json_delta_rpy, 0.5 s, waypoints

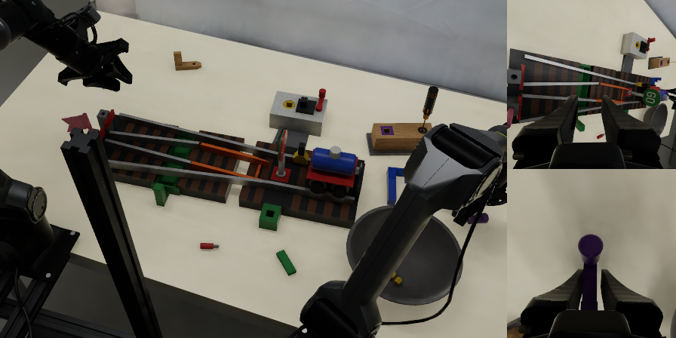R 397 -430 25, 2 14 -99, -98 20 0, 20. L 292 247 207, 40 -43 -81, 28 -78 56, 28. Camera -360 -317 960, 57 25 -78, 40 -92 0

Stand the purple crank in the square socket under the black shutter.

{"right": {"position": {"x": 0.8, "y": -0.9, "z": 2.6}, "grip": 0.00}, "left": {"rotation": {"roll": 0.0, "pitch": 0.1, "yaw": 0.0}}}
